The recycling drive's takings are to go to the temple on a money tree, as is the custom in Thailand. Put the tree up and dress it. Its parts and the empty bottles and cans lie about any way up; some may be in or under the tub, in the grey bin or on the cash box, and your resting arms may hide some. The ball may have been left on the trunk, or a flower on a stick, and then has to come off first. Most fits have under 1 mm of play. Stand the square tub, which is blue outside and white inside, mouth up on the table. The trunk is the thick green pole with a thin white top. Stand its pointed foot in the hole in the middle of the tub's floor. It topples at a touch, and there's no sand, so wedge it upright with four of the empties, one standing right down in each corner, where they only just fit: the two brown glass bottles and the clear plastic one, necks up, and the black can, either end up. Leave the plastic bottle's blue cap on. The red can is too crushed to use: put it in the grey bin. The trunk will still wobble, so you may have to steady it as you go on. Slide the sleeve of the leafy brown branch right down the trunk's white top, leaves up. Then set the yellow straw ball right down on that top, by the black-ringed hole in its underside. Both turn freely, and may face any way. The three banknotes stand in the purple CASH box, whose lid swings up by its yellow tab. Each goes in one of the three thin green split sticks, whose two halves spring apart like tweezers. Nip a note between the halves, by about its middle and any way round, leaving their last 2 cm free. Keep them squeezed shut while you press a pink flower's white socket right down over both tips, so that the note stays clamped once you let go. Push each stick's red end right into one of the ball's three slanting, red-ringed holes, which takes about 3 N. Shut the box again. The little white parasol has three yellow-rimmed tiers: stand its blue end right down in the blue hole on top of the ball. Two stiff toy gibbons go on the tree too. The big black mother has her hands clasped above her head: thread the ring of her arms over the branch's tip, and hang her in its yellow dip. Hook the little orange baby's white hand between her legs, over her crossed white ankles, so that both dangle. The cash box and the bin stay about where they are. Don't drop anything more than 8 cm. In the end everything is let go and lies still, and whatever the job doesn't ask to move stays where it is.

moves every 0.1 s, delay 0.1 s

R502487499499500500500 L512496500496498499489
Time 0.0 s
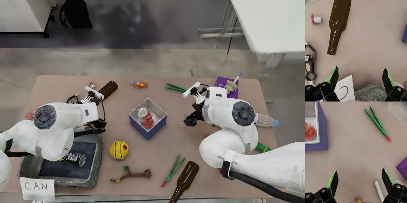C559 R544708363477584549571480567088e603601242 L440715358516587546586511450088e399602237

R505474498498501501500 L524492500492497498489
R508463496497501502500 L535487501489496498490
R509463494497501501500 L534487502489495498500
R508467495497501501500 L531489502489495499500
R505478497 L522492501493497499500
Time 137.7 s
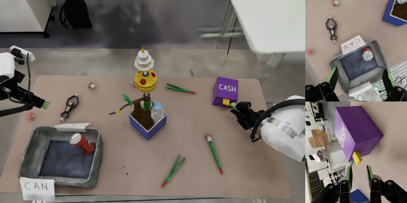C559 R590717373460550577523587456033e606602249 L411654339528594520586485452088e391608208

R491513520
R492509517
R493508514
R496494510497501502500
R498481509494502504500
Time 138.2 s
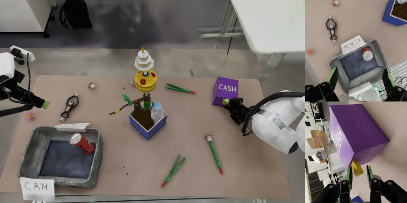C559 R587722381460550577522587455033e604602259 L411654339528594520586485452088e391608208

R501467510489504506500
R500466510486505507500
R500480507490502504500
R501484509490502504500
R504491507493504504500
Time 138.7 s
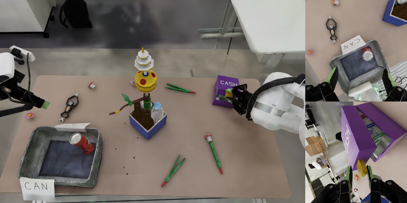C559 R587709386459559570511579440033e604602254 L411654339528594520586485452088e391608208

R504482512491504504500
R500486508493504504500
R503483513490503503500
R503488511493503503500
R505483517489504503500
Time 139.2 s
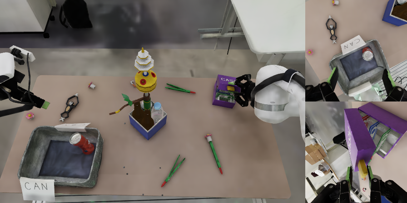C559 R588700392460567562502569427033e604602255 L411654339528594520586485452088e391608208

R507482523486507505500
R509478531482508505500
R508482535482508504500
R509488534483507503500
R505493521490504501500
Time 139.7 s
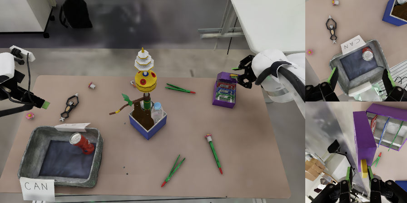C559 R592692406461579547486546412033e604604264 L411654339528594520586485452088e391608208

R506495521489504501500
R507496525486507502500
R507496523489504500500
R506500526489504500500
R505502524486506501500
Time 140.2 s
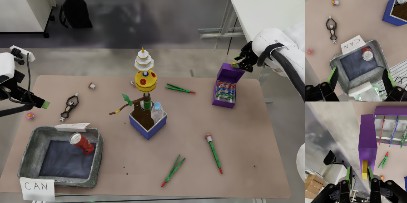C559 R594691416463586534477528407033e603611282 L411654339528594520586485452088e391608208

R510504536482506499500
R510507539481506499500
R508510530484504498500
R506507525486503498500
R503503513492502499500
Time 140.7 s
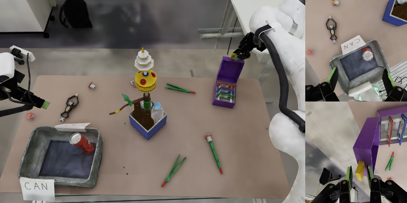C559 R598696431468594510468500405033e603626303 L411654339528594520586485452088e391608208

R502501509496501500500
R501500506497501500500
R500494500497501500500
R501490497
R504481493
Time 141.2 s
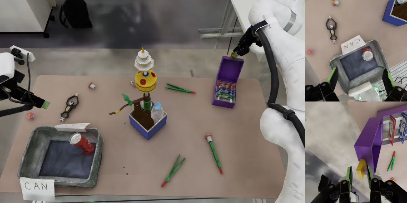C559 R599695434469595506467495406033e605634311 L411654339528594520586485452088e391608208

R506475494
R504486498
R501497500
R498503501
R499501501
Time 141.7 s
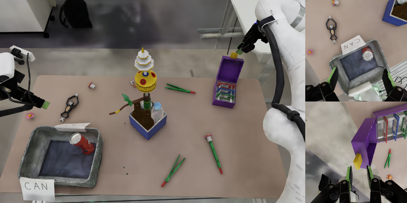C559 R601689432469595505467494406033e606633310 L411654339528594520586485452088e391608208

hold
hold
hold
hold
R497496500501495499512 L492509504499498501473
R496493499503491499512 L484519508497497502473
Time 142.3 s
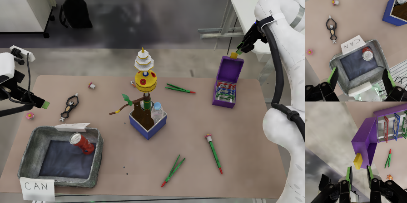C559 R600689432469595506469496405036e605633310 L410654340527594520587485453086e391608209

R494490498503489499509 L478527512497496503475
R495491497503489499500 L479526513497496503484
R494491497503489498500 L478525512497496503494
R496494498502493499500 L485516508498497502500
R496495498502493499500 L485517509499497502500
